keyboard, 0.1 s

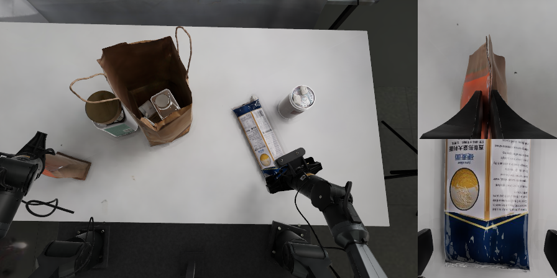R 241 697 23, -12 96 27, 91 0 41, 99. L -439 589 40, -49 86 17, 31 -1 95, 5. Camera 747, 2 99 17, 100 -2 0

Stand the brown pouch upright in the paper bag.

L> r14 w1 i2 e2 l1 x5
